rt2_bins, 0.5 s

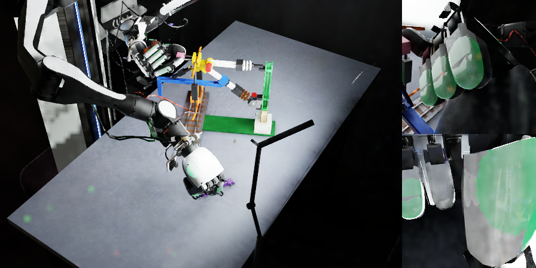R 550 -180 35, 16 47 -87, -93 37 3, 29, tips 33 99 73, 35 46 78, 22 75 8, 38 73 -4, 53 71 -16. L 319 35 256, 90 42 -12, 43 -90 1, 23, tips 27 -97 78, 26 -47 80, 19 -74 16, 36 -73 4, 52 -73 -7. Camera 999 -866 1044, -40 59 -70, 83 56 0

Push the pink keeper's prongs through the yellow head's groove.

0 128 128 128 128 128 128 163 128 128 128 128 128 128 128 128 128 128 128 128 128 128 128 128 129 128 128 128 128 235 128 128 128 128 128 128 128 128 128 128 128 128 128 128 128
